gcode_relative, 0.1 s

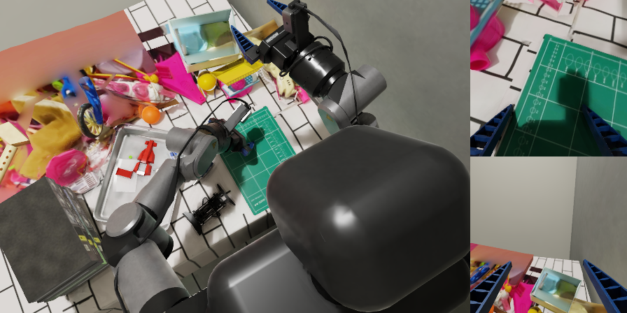R 502 -176 409, 97 21 -9, 21 -98 -1, 101. L 404 -94 14, 16 -59 -79, -95 -32 5, 99. Camera 97 95 1004, 24 -13 -96, -49 -87 0

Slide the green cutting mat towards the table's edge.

T2 G91 G1 X-3.8 Y0.0 Z-0.6 A0.0 B0.0 C0.0 S97.8
